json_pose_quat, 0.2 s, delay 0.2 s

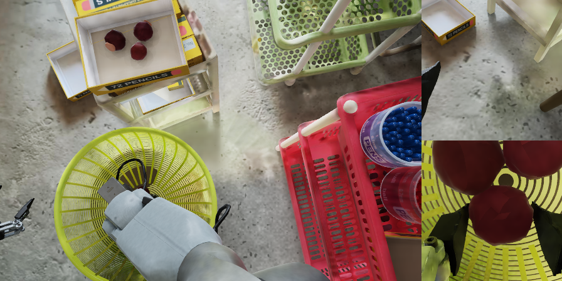R 361 -8 314, -5 13 -99, 74 -67 -12, 47. L 409 307 407, 76 -27 -59, -30 -95 5, 92. Camera 441 -205 1160, 14 3 -99, 1 -100 -3
{"right": {"position": [0.361, -0.008, 0.314], "rotation": [0.068, -0.912, -0.403, -0.002], "gripper": 0.047}, "left": {"position": [0.409, 0.307, 0.407], "rotation": [0.090, 0.882, -0.122, 0.445], "gripper": 0.092}}

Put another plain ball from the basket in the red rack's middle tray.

{"right": {"position": [0.360, -0.009, 0.313], "gripper": 0.034}}
